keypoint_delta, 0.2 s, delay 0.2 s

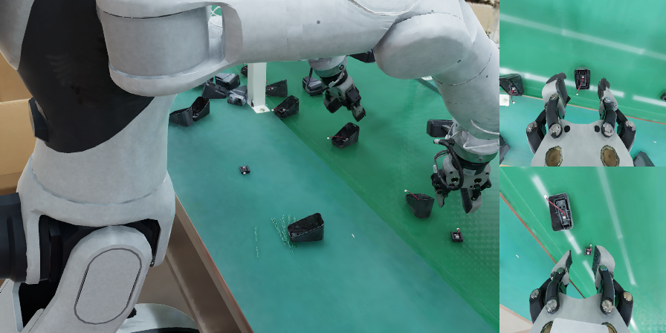R 379 636 872, 2 96 29, 100 -1 -5, 39. L 233 615 1204, 39 87 30, 60 0 -80, 55. Camera 696, 0 54 84, 100 0 0

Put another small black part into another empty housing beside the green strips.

R505519481509498509499498504 L501490501503500497497500504
